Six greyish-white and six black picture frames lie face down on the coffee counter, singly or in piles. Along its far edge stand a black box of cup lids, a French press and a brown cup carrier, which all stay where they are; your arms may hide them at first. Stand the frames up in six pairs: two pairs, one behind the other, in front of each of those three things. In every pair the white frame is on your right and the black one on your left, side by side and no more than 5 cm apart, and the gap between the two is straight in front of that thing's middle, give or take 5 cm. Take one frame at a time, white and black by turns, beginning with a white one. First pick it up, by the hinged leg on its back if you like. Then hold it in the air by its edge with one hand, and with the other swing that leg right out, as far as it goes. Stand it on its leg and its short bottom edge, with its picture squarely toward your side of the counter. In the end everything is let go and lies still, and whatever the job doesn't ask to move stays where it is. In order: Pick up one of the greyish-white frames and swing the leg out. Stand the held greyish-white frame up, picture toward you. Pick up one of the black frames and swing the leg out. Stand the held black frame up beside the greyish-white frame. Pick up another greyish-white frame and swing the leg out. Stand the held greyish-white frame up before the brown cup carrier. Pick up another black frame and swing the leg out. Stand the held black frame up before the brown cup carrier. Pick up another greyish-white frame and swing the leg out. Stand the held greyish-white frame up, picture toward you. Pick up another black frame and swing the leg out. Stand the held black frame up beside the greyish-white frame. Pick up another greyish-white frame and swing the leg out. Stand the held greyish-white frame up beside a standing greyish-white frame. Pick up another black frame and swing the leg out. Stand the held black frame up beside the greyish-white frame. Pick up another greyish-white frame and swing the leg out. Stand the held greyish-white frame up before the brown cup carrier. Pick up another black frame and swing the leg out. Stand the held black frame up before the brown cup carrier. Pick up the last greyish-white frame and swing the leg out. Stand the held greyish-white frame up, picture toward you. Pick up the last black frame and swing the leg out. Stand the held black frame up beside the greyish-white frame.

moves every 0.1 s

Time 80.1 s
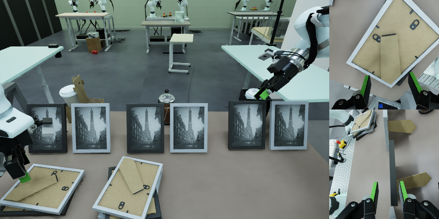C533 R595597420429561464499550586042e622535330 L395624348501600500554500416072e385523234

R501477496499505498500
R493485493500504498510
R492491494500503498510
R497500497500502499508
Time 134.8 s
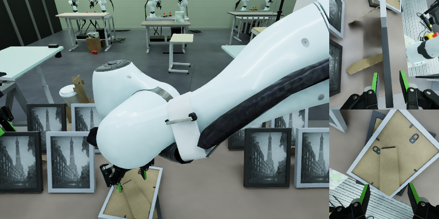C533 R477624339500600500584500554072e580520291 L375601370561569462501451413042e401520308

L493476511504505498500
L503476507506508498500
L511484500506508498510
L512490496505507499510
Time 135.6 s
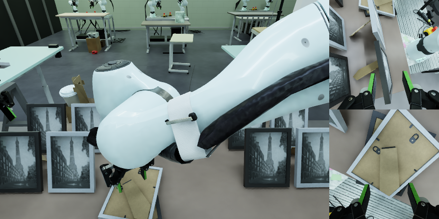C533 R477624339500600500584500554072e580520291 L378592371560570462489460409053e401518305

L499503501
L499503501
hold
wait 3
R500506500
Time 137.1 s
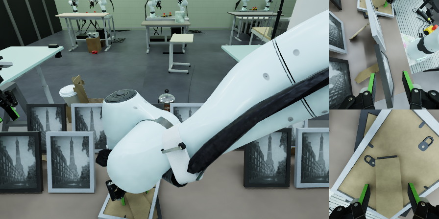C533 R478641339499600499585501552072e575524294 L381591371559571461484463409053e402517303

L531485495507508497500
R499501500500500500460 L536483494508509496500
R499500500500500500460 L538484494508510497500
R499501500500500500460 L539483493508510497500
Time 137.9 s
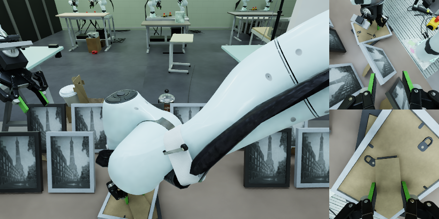C533 R477640339497600501585502553048e577522293 L412576367555574460453488413053e401511282

R505475493508500505490 L539481495508510496500
R510461487511501508490 L539480495508510496500
R514455482513501509490 L538481495508510495500
R518452482514497508490 L539482495508511495500
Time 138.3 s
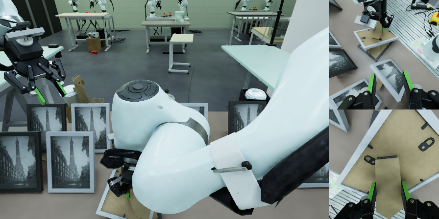C533 R481624334486598517584503553048e590515283 L427568366553575460439501421053e401511277

R521452483514493506490 L539482494508511496500
R522454495513484500490 L539482494508511496500
R523457504512477495490 L539481494508511496500
R524462514513470491490 L538483495508511495500
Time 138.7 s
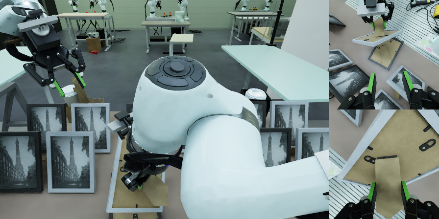C533 R490606333481593530566489574048e607510272 L444561363550577461427514433053e401511274

R523464519515465491490 L539483494508511496500
R526470521517463493490 L540484493508511495500
R525472520518462495490 L540484493508512496500
R524475519519462499490 L540485493507512496500
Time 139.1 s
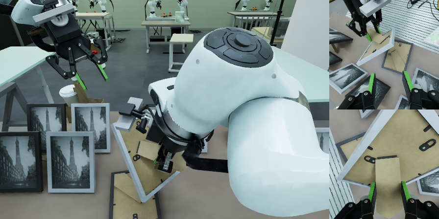C533 R499594341471586541516462591048e621510267 L460555361548579461417526450053e402510273

R524476519519462501490 L540486493507512496500
R524477520519462505490 L540488493507511495500
R524478519518462507490 L540490493507511495500
R521479517515464510490 L540490491507512496500
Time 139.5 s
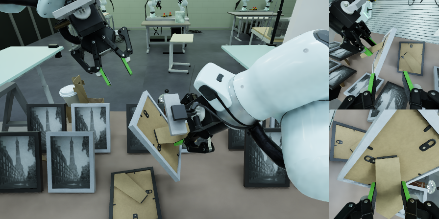C533 R508584350443572540473438574048e641515268 L476551357546580461412536469053e404510274

R520480515512466511490 L541491492506512496500
R514484511508474510490 L535493493505509497500
R510489506504481507490e544529538 L527495495504507497500
R503494502502491503490 L514496497503504498500
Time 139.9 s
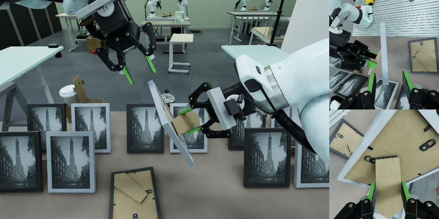C533 R514579354425561525459427555048e659524282 L489549355544581461410541483053e407510276

R500497501 L508497498
L502498499
L501498499
R500498500 L501498499
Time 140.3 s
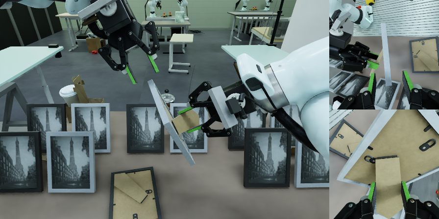C533 R513579354425561525459427554048e661525283 L490549355544581461410541484053e408510277

L501498499
L501498499
L501498499
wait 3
L502504497
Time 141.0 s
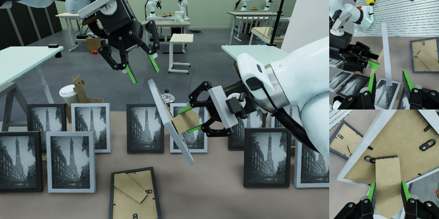C533 R513578354424561525459427554048e661525283 L491548354544581461410541484053e408510276

L505509495
L510518491
L513523488500499501500
L513522487
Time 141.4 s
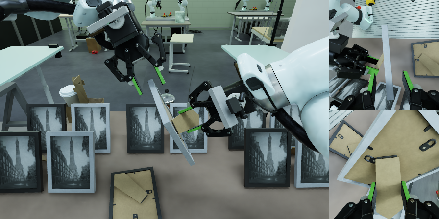C533 R513578354424561525459427554048e661525283 L495555351544581461410541483053e407510274

L510518490
L504510496500500500460
L501506498500500500460
L501501500500500500460
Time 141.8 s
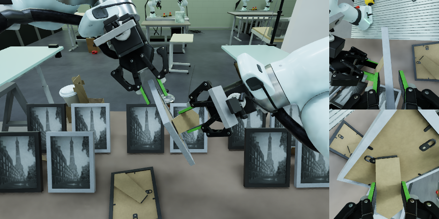C533 R513578354424561525459427554048e661525283 L497559348544581461410540483034e406510273

L501501500500500500462
L501501501500500500472
L501501501500500500483
R501499500502503498490 L500501501500500500486
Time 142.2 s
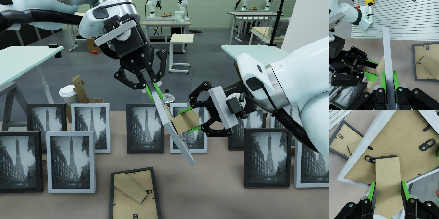C533 R514578354425561525459427554048e660524281 L497559348544581461410540483015e406510273

R502497500503505497490 L500500501500500500486
R505495498506511492490 L500500501500500500486
R507493496508514490490
R508491494511519487490
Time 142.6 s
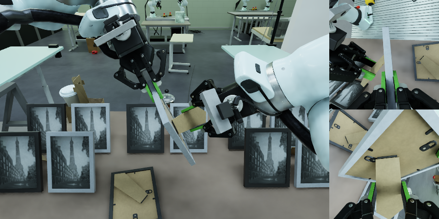C533 R516576353437565541459426554048e653520267 L497559349544581461410540483015e406510273

R508490493512520487490
R507490492512521487490
R505489491512520487490
R504491492509516490490
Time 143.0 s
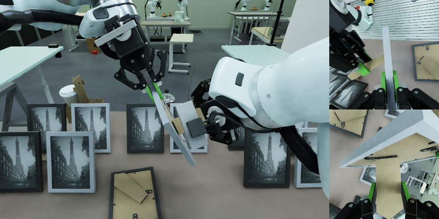C533 R519573350464566566461425553048e641518247 L497559348544581460410540483015e406510273

R502493494508512492490
R500496497504505496490 Le495500502
R499498499502502498490 Le495500502
R499499500500500500524
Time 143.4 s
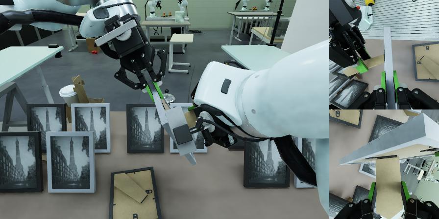C533 R520572349473564572461424553048e638519242 L497559349544581460410540483015e405510274

R498499499501500500524
R501497497501500500524
R504496497500500500517 L500500497
R513491494500500500508 L501500496499500500490
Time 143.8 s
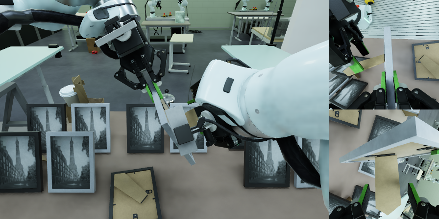C533 R520570348473563573461424552072e640520241 L497559349544581461410540482015e405510274

R518486490 L500501499498498500490
R521484488 L501506505494489503490
R519487489 L503511509490482505490
R510494495 L509522515485474508490
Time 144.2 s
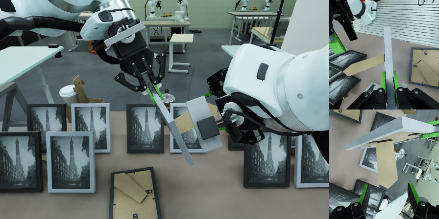C533 R527563343472563573461423551072e648525239 L497563352546580461414531460015e406510275

R505499498 L512528518481468510490
R500502500498501500500 L518535521479467510490
R499502501 L521537520478467510490
R489507502494504502500 L525541520478468510490
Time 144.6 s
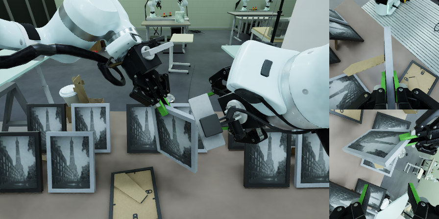C533 R528564343473564572463424554072e648524240 L504578360554575461442500419015e413511281

R480513503489508504500 L528542520478469510490
R467526506483513506500 L530539516477470510490
R461535508480516508500 L529537514476470510490
R464542508481515507500 L524532509480475508490
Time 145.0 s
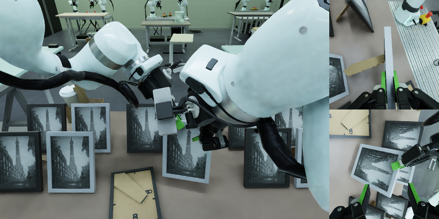C533 R515576345478578559482438576072e634515249 L514594367560570462484464408015e421513290

R470541506484514505500 L520529507483480507490
R483529502490510503500 L512521504489488504490
R489519499494506501500 L507516504495494502490
R497506499498502501500 L503508502
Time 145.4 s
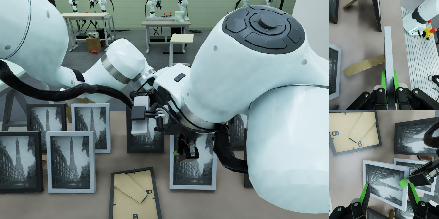C533 R508587345481584550494448585072e623511258 L519603369562569462501451413015e426515294

L501504500
L501502500
R501501501
R501501501
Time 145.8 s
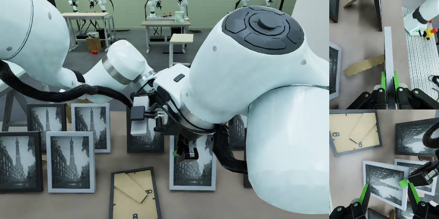C533 R508587345481585550495448585072e623511258 L519604369562569462501451413015e426515295

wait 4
L501501500
L501502499499499500490
L502505499498498501490
L502506499
L502505500
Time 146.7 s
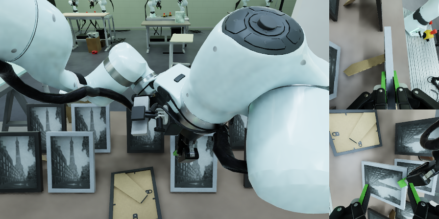C533 R508587346481585550495448585072e623511258 L520605369562568462503449414015e427516295

L502503500500499500490
L501503500500499501528
L501503500500499501528
L496498502500500501528
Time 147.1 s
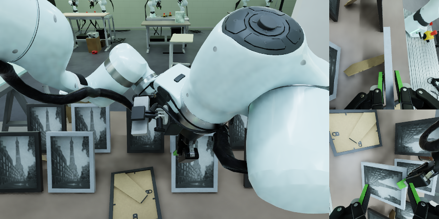C533 R508587346481585550494448585072e623511258 L520606369563568462504449414030e427516295

L492494504500500500518
L480484509500500500507
L472478511
R498504500498502500500 L457473512502501499500
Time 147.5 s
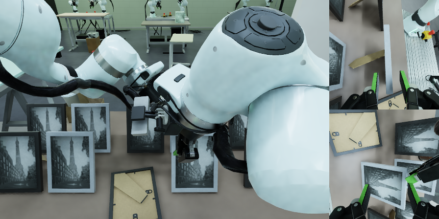C533 R508587346481585550495448586072e622511258 L512598373564568463503450414042e423515294

R496507499496504501500 L449473510503502498500
R487519498490510502500 L439476505505503496510
R479528496486514503500 L435479501506504496510
R466540496482519502500 L433484495507504495509
